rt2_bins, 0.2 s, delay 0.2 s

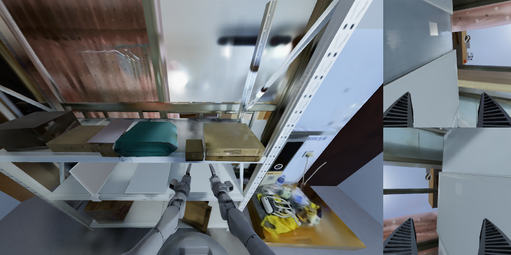R 589 -129 72, 92 12 -39, -38 -5 -92, 117. L 592 37 72, 90 -20 -39, 38 -9 92, 117. Base. Camera 54 26 838, 84 0 -54, 0 -100 1

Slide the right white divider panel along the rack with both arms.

0 124 134 128 128 128 128 2 125 134 128 128 128 128 3 128 128 128
